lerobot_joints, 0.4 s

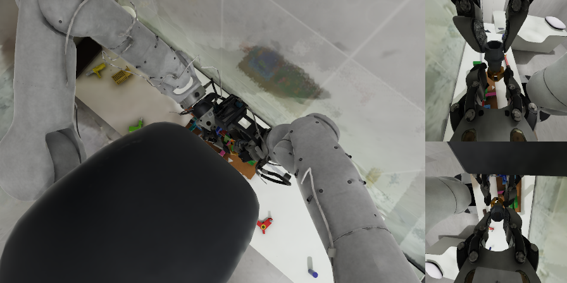R joints -111 80 124 -112 41 -35 28, 303 -12 245, -12 40 -91, 99 -6 -16, 27. L joints 142 64 -108 -112 14 -23 49, 296 11 196, -12 -95 -29, -98 8 16, 34. Camera 156 -38 994, 14 12 -98, 65 -76 0
{"right_j1.pos": -110.7, "right_j2.pos": 80.4, "right_j3.pos": 123.5, "right_j4.pos": -112.4, "right_j5.pos": 40.6, "right_j6.pos": -35.1, "right_j7.pos": 28.2, "right_grip.pos": 22, "left_j1.pos": 142.0, "left_j2.pos": 64.2, "left_j3.pos": -107.8, "left_j4.pos": -112.4, "left_j5.pos": 14.2, "left_j6.pos": -22.9, "left_j7.pos": 49.2, "left_grip.pos": 28}

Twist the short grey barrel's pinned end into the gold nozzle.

{"right_j1.pos": -112.3, "right_j2.pos": 76.2, "right_j3.pos": 122.3, "right_j4.pos": -114.9, "right_j5.pos": 35.8, "right_j6.pos": -34.4, "right_j7.pos": 22.5, "right_grip.pos": 0, "left_j1.pos": 142.0, "left_j2.pos": 64.1, "left_j3.pos": -107.8, "left_j4.pos": -112.3, "left_j5.pos": 14.2, "left_j6.pos": -22.9, "left_j7.pos": 49.1, "left_grip.pos": 0}
